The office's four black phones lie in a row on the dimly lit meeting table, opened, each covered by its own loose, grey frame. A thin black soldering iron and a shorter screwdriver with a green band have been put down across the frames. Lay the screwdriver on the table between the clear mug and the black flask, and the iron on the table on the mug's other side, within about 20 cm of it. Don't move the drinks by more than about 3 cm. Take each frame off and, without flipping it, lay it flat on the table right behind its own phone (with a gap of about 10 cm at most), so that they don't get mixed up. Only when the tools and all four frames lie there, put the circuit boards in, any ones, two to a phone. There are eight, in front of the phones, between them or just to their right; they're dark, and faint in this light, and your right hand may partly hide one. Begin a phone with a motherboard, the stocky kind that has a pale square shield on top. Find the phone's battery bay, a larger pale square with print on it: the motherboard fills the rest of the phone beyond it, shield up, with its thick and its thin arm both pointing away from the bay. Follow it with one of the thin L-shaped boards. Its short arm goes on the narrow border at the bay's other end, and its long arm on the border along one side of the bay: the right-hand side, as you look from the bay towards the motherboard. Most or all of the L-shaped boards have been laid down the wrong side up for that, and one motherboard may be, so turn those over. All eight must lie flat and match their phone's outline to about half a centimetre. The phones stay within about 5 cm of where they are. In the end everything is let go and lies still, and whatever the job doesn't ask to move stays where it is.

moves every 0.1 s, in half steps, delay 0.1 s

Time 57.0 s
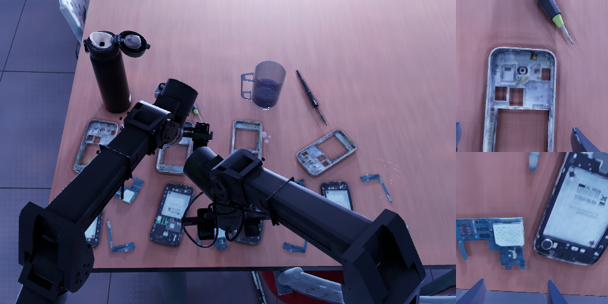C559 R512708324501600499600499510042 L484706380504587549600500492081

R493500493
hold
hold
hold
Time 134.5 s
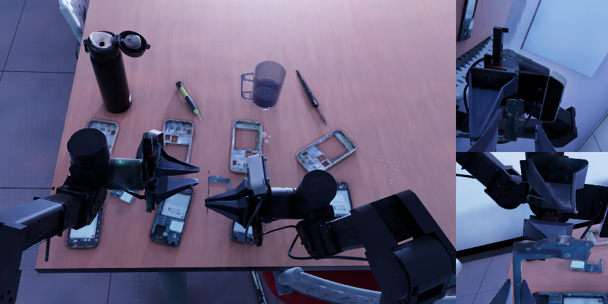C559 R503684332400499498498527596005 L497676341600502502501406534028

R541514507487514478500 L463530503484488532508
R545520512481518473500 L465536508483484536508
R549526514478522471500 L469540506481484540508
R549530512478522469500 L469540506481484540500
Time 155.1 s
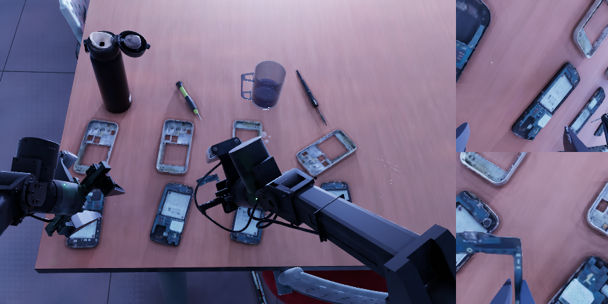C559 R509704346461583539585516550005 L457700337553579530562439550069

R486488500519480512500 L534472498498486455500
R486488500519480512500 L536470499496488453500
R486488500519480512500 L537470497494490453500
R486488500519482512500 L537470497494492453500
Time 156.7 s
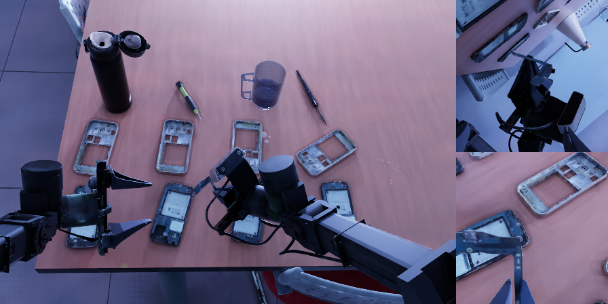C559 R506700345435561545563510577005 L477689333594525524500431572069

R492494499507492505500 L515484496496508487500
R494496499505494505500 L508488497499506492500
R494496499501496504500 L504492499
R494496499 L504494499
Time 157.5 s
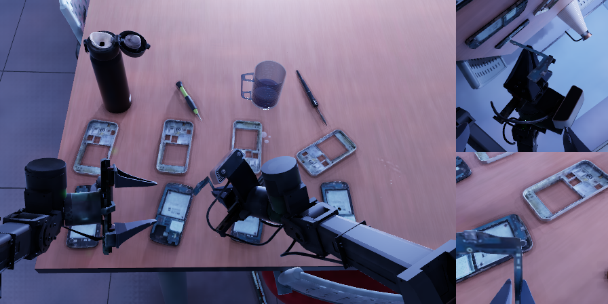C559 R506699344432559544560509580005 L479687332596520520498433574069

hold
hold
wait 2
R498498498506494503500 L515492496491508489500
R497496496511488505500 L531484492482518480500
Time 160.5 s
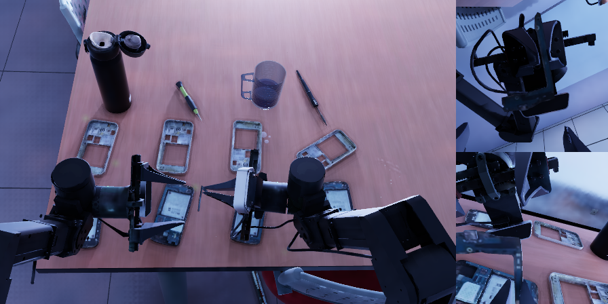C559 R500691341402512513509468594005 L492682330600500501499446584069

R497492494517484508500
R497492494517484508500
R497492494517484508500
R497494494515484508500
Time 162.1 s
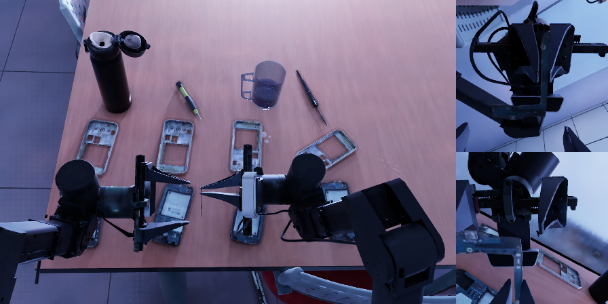C559 R499688340400500496496451587005 L495682330600499501499445584069

L518498500500500498500
L516498500
L516498500
L518498500
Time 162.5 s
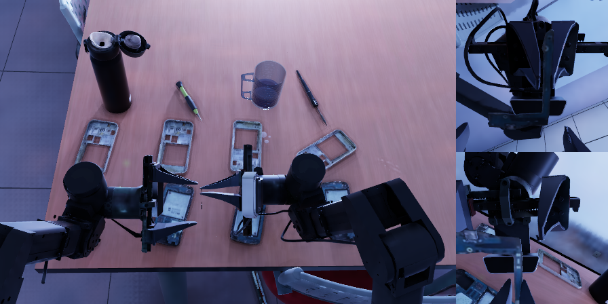C559 R499688340400501496496451587005 L498681330600498501498445583069

L518500500
L512500500
L504500499
hold
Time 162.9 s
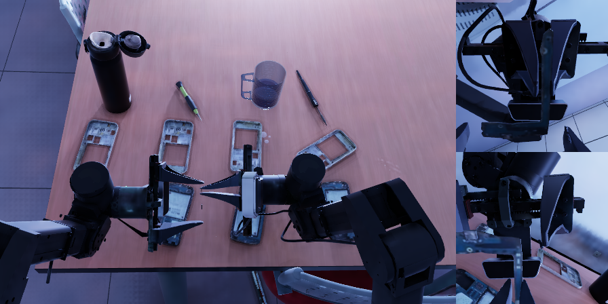C559 R499688340400501496496451587005 L500681330600498501498444583069

hold
hold
L500502500500500500460
L502502500500500500460
L500500498500500500460
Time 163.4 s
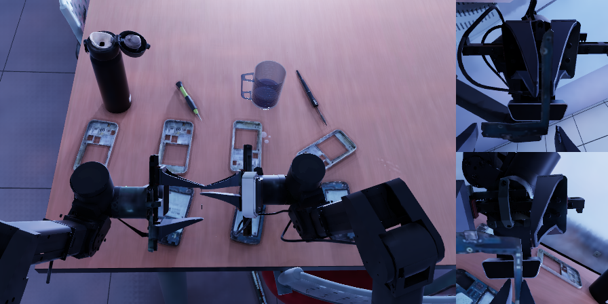C559 R499688340400501496496451587005 L500681330600498500498444583051

L500500500500498500460
L500500500500498500460
L500500500500500500460
hold
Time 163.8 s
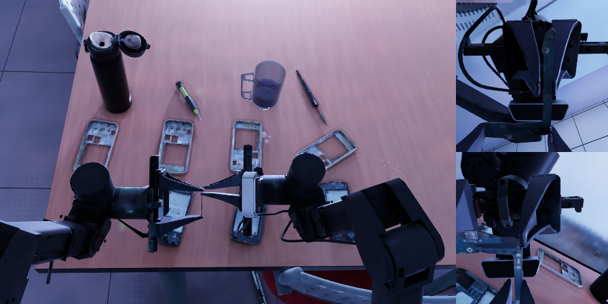C559 R499688340400501496496452587005 L500681330600498501498445583046

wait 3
R500498500502498500515 L500500500500500500506
R500498500502498500515
R498498498502500500510
hold
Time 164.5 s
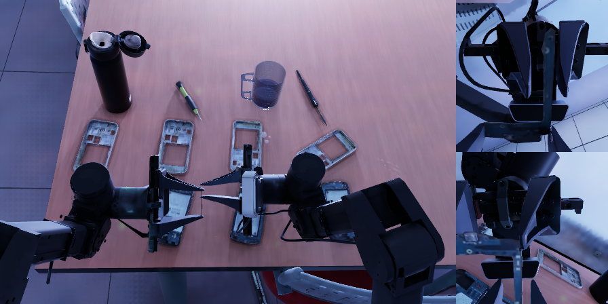C559 R499688340400501496496451587019 L500681330600498501498445583046

hold
hold
hold
R522498503 L488500500500498500500
R542498501498502500500 L474502499502498502500
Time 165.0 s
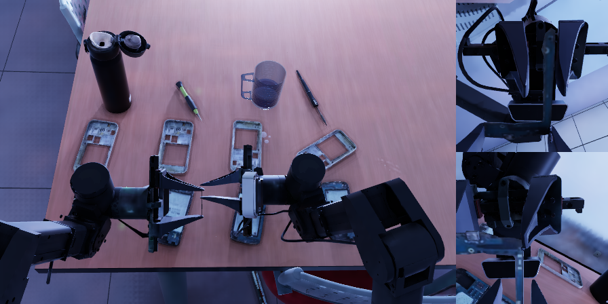C559 R499688340400501496496451587019 L500682330600498501498445583046

R557496495493508495500 L466506498507494509500
R560496488485514492500 L464508495512490514500
R558500485477522489500 L463516493518486520500
R556504485473528489500 L456524494521480525500
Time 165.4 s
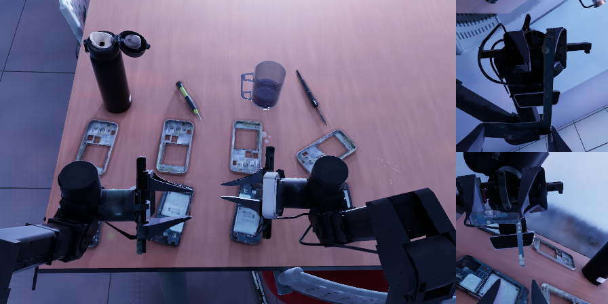C559 R510687339400504504502456590019 L494682330600504506497441581046

R554504487472530486500 L455528492523478527500
R554506487472530486500 L455528492524478529500
R552508487470530486500 L456526494524480531500
R552510485470530486500 L456526494524480533500
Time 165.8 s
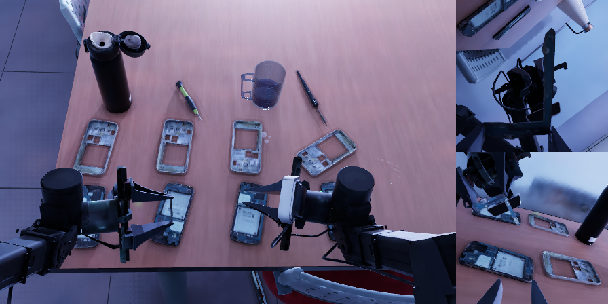C559 R520686336403514522517469594019 L486686328596518521497431572046

R552508485470530486500 L454528494524486535500
R552510485468530486500 L454526494521490537500
R552510485468532486500 L457526492519496541500
R555512483468532486500 L459526491515500542500
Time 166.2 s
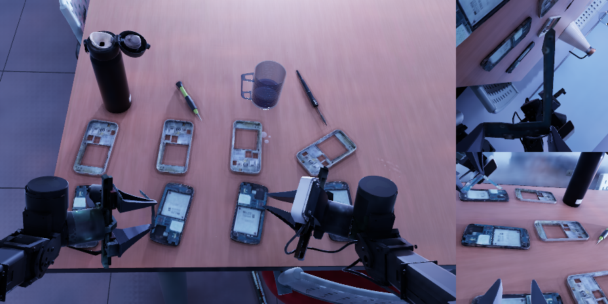C559 R530685334411527538534482592019 L478690327587535534507422562046

R555512481467530488500 L461524491513504544500
R553512481465530487500 L463522493513508544500
R551508480467530488500 L465522493511510544500
R553504483467532488500 L465522491511510544500
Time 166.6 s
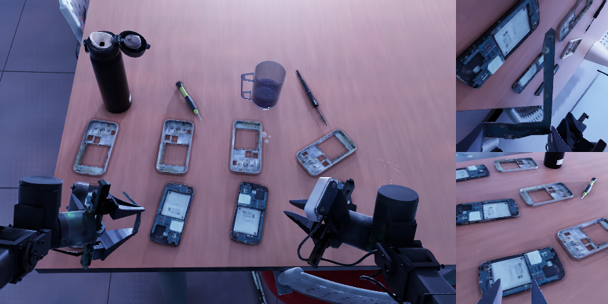C559 R541686331423542549551494586019 L471694326576554535529423556046

R553506483467532488500 L463522491509510543500
R553506483467532488500 L463520491509512543500
R553506481467530490500 L465520491507516541500
R553504481469530490500 L465518491505518541500
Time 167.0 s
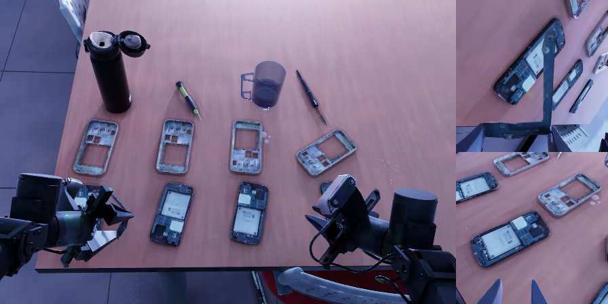C559 R551686329438557554567502574019 L464698325561571534552431550046

R551504480469532490500 L467520492501522538500
R551504480469532488500 L467522492499524538500
R553502483469532488500 L469522490495528536500
R553502481469532488500 L469518492493530535500
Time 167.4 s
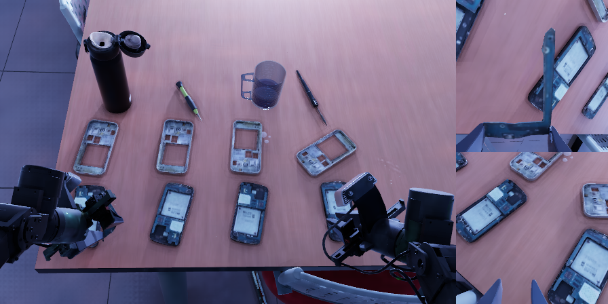C559 R561686326455571554581507558019 L458700324547583529573445541046

R551504480469532490500 L469518490492532533500
R551504480469532490500 L469520488490534533500
R553504481469532490500 L471520488490534533500
R553502481469532488500 L471518488490532533500
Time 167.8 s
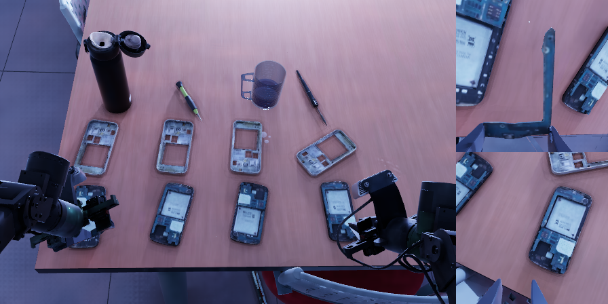C559 R571685324472583549591508540019 L453703323533593517589463528046

R551502480469532488500 L471518488490532533500
R551502480471534488500 L469518490488532533500
R551504480471532490500 L471518490488530531500
R547502482473530490500 L473518490490526527500
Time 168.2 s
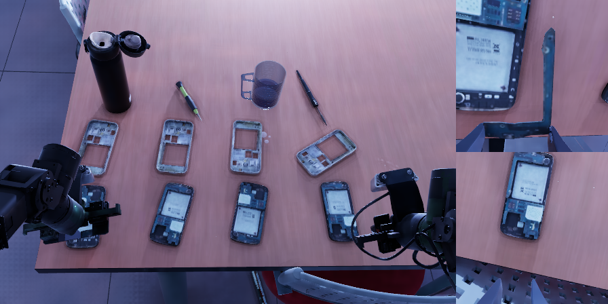C559 R581685321489592538598504520019 L448706323516598507598483511046

R530502486481520493500 L483512492494518517500
R522502489484516496500 L487510492494514513500
R522502489486516496500 L489512495494514513500
R515502492490512499500 L491510495495510509500
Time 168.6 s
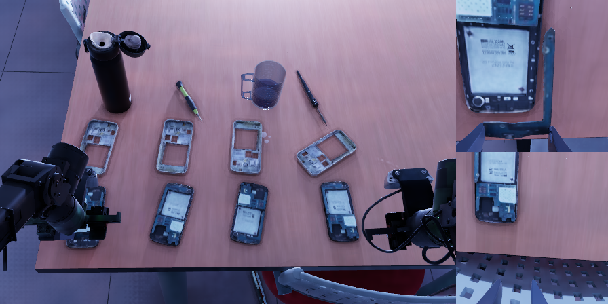C559 R587685319498596528600500507019 L445708322506600503600494501046

R505500495494506499500 L491512495495508507500
L491514495495508507500
L493514495497506508500
R499502496 L497514496497504506500
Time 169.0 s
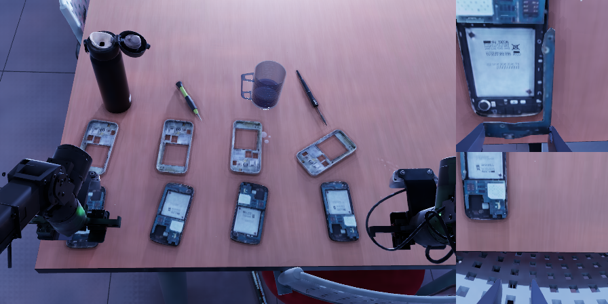C559 R589685319500596526600499503019 L443710322502600501600498496046

R499502496 L498516498
L496518498
L496520498
L496516498
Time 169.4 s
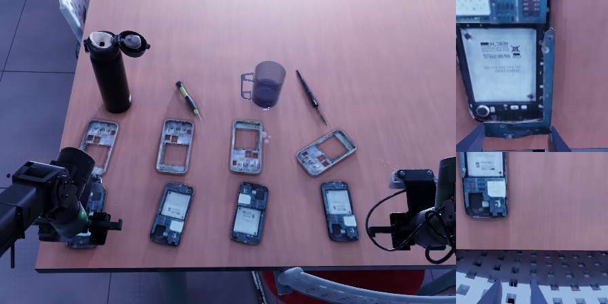C559 R589685318500597525600499502019 L443712321501600501600499495046

L496510498
L496506498
L496504498
L497504496
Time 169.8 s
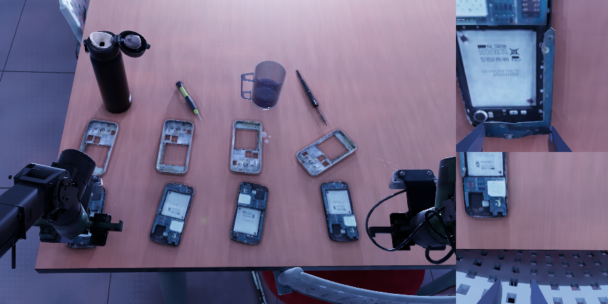C559 R589685318500597525600500502019 L443713322501600501600499495046

L499502496
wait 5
L500504500
L500510500
L500512500
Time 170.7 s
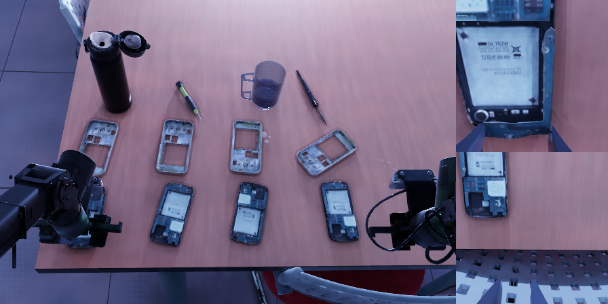C559 R589685318500597525600500502019 L443714321500600500600500495046

L500510502
L501504504
L501502504
hold
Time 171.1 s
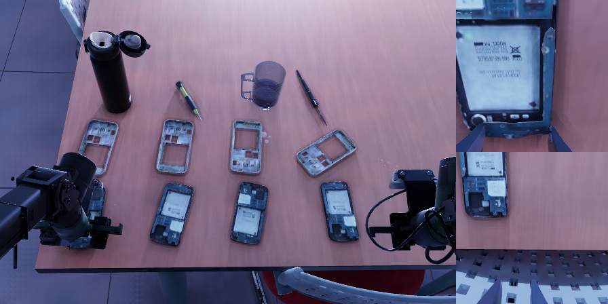C559 R589685318500597525600500502019 L443715321500600500600500495046

hold
hold
hold
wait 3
L500500500500500500514
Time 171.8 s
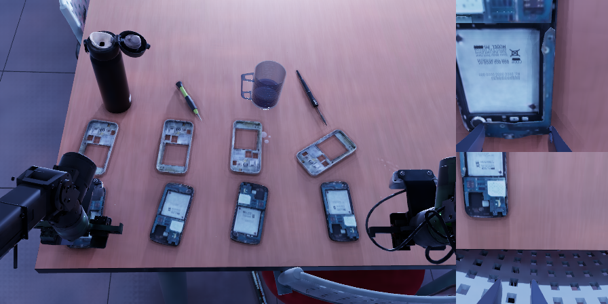C559 R589685318500597525600500502019 L443716321500600500600500495046

L500500500500500500511
L500500500500500500506
hold
hold
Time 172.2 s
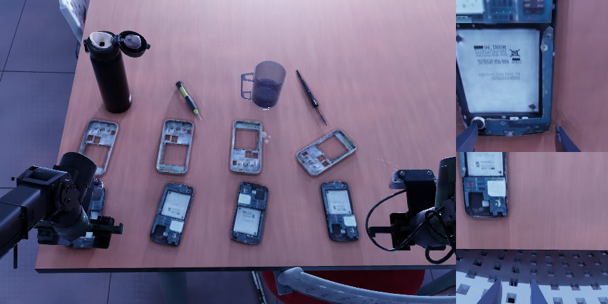C559 R589685318500597525600500502019 L443716321500600500600500495057

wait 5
L500488500
L500476500
L495458495
L489446491
L469442476
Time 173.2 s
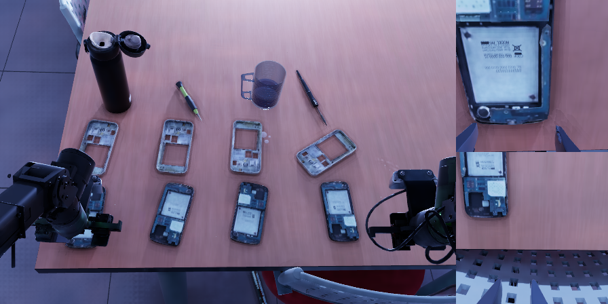C559 R589685318500597525600500502019 L442711321500600500600500495057

L448442463
L434440451
L430442447
L442452452
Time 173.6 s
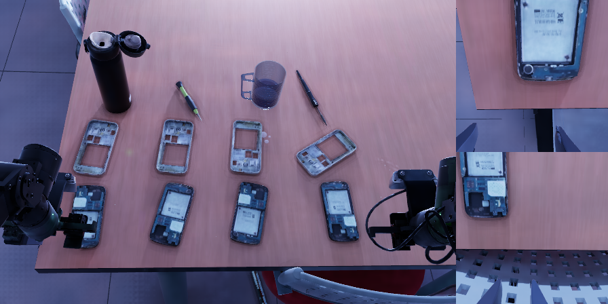C559 R589685318500597525600500502019 L432700315500600501600500496057

L455464460
L479482475
L496492487
L502498496
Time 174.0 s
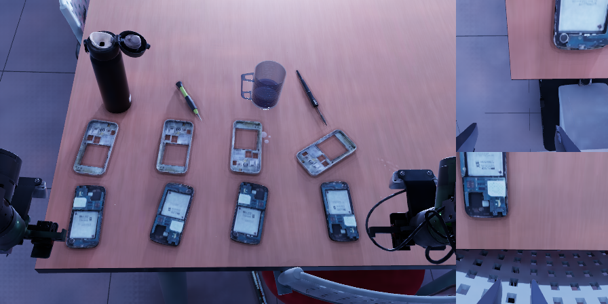C559 R589685318500597525600500502019 L424694310499600501600501495057

L502498496
L502498496
L502498496
L502498498
hold
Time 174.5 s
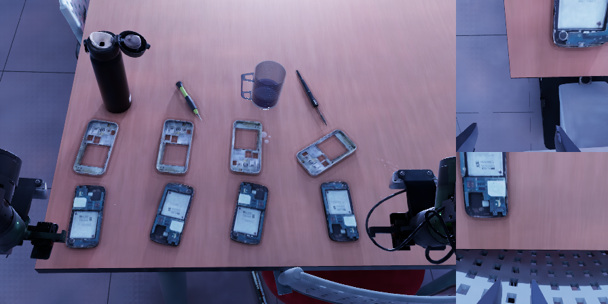C559 R589685318500597525600500502019 L425694309500600500600500495057

hold
hold
hold
hold
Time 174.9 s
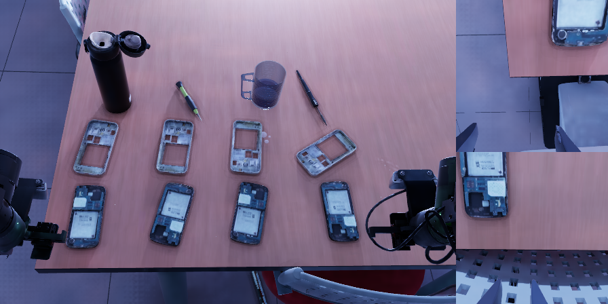C559 R589685318500597525600500502019 L425694309500600500600500495057

hold
hold
hold
hold
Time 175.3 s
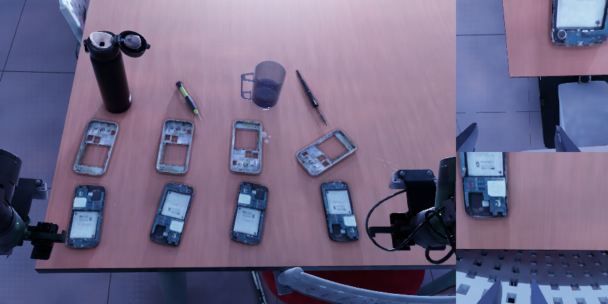C559 R589685318500597525600500502019 L425694309500600500600500495057

hold
hold
hold
hold
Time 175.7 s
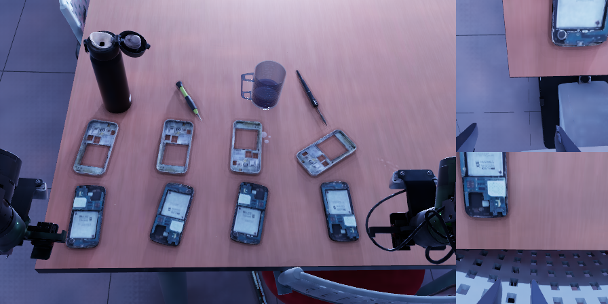C559 R589685318500597525600500502019 L425694309500600500600500495057

done
